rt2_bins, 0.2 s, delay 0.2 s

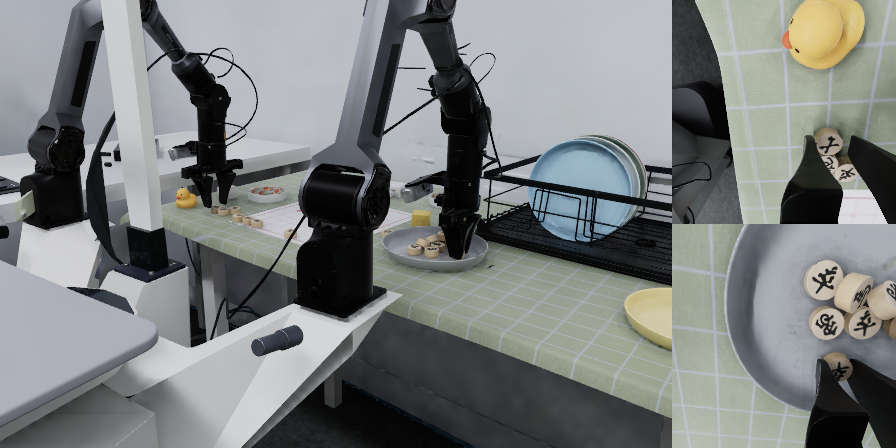R 343 -305 22, 1 0 -100, 100 4 1, 23. L 318 250 28, 0 0 -100, 99 -17 0, 34. Camera -567 -676 372, 79 54 -30, 57 -82 0

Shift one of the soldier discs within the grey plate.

0 128 128 128 128 128 128 214 127 128 125 128 128 128 172
